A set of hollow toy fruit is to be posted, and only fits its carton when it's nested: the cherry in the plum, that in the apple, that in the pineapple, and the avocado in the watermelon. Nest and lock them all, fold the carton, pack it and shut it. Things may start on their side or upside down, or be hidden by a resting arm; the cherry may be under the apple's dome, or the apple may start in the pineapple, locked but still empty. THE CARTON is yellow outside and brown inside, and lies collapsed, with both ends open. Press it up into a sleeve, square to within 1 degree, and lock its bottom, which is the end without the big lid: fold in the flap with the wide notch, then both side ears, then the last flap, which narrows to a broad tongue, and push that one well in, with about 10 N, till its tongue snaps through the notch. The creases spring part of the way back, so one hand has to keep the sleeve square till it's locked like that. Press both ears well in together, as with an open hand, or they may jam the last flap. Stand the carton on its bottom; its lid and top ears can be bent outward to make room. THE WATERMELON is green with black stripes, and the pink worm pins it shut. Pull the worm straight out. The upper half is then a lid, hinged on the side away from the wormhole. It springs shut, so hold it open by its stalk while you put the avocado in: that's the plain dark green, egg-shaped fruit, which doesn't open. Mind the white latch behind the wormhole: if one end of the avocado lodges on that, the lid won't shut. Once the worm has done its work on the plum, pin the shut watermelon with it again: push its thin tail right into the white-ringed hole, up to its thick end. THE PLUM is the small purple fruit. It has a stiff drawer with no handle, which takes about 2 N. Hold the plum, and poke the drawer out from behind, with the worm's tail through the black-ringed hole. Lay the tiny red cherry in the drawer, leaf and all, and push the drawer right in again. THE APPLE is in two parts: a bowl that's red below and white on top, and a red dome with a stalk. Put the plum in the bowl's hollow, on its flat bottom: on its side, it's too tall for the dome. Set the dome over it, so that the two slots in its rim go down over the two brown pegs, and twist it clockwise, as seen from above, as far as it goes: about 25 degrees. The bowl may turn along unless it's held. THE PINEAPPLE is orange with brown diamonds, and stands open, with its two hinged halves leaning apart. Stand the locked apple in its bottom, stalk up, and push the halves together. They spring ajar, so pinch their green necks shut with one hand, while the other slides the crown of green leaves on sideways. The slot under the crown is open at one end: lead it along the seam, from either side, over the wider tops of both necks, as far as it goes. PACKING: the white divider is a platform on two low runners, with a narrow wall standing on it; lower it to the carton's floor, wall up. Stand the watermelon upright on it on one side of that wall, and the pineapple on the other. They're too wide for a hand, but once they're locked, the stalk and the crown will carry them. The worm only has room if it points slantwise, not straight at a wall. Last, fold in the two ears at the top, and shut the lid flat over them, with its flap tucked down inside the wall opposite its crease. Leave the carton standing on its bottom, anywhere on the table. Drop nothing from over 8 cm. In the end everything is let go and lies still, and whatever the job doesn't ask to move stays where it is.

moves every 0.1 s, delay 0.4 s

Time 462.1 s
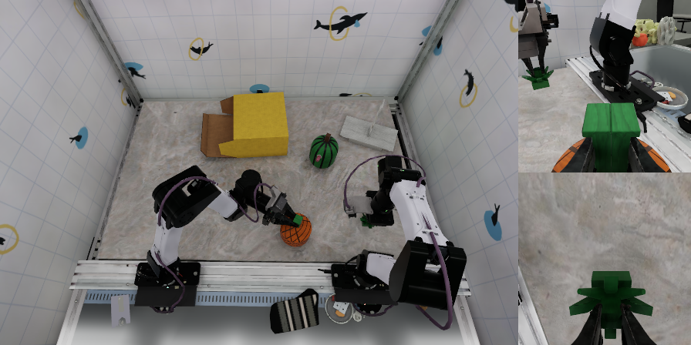C559 R582714334500600498504502600013 L527705328586506450450498414018

R465476488500475501490 L502502505501496500490
R465476488500476501490 L502502505501496500490
R465476488500477501490 L502502505501496500490
R466477489500478501490 L502502505501496500490
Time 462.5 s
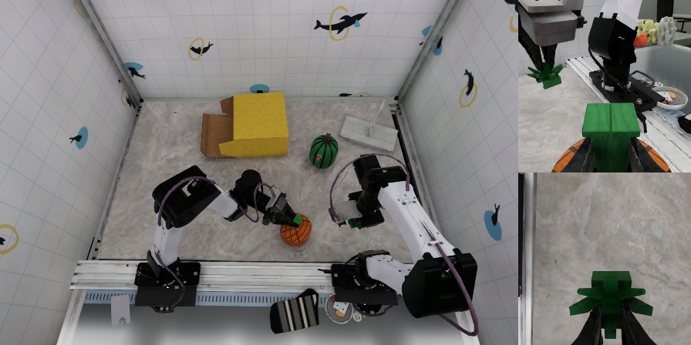C559 R572709332500600498478502597013 L527705328586506450450498414018

R466478489499478501490 L502502505501496500490
R466478489499477500490 L502502505501496500490
R466479489499478500490 L502503505501496500490
R470480490499480501490 L502503505501496500490
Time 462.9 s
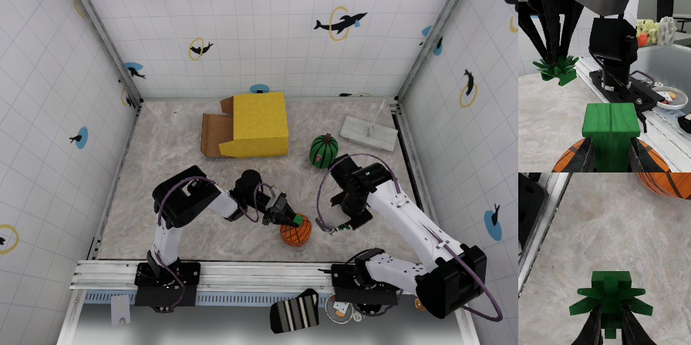C559 R559702328501600499446501584013 L527705328586506450450498414018

R478484492499484501490 L502502505501496500490
R482487494499487501490 L502502505501496500490
R483490495499488501490 L502502505501496500490
R484491496500489502490 L502502505501496500490
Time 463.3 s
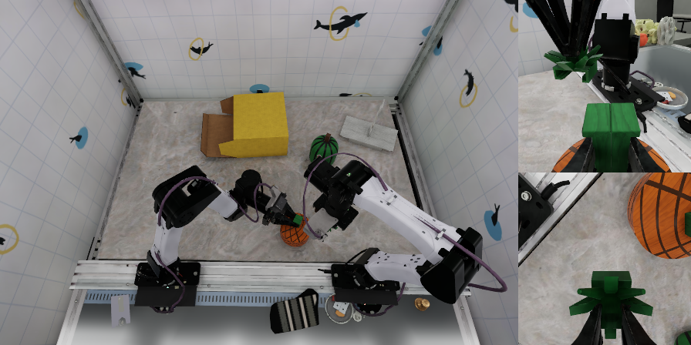C559 R548697326501600499428501570013 L527705328586506450450498414018

R486491497500490502490 L502502505501496500490
R487491498500492502490 L502502505501496500490
R489492499500493502490 L502502505501496500490
R492496498499495502490 L502502505501496500490
